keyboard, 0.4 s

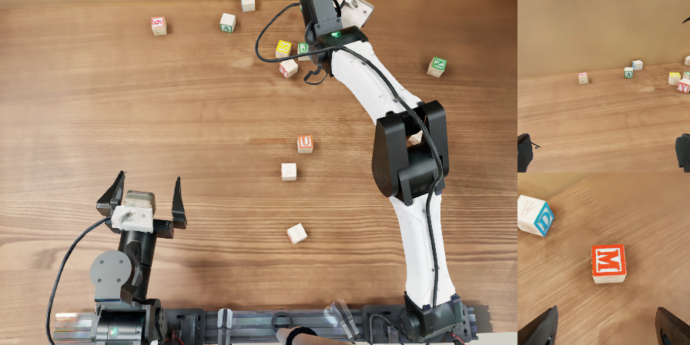R 190 835 581, 38 70 60, 83 2 -56, 61. L -190 720 220, 9 8 99, 99 7 -10, 94. Camera 902, 0 95 31, 100 0 0

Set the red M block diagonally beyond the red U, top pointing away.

R> d4 f4 w11 i2 q1 l1
